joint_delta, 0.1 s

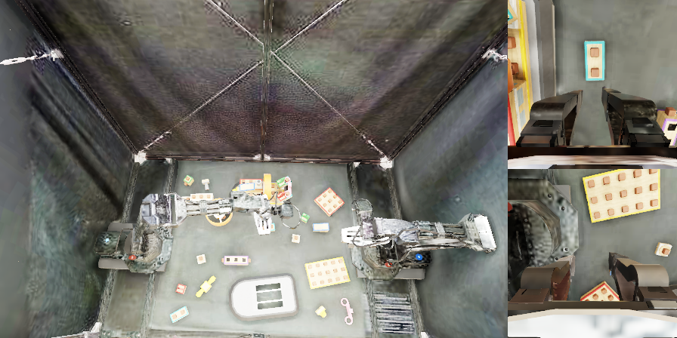R joints -2 -45 45 0 89 88, 2 -335 198, 0 0 -100, -1 100 0, 40. L joints 13 25 -8 -1 68 6, 101 -4 98, 0 -8 -100, -99 -10 0, 21. Camera -219 19 1228, 44 2 -90, 3 -100 0

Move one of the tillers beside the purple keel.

R500500500500500500501 L495515515500462485501
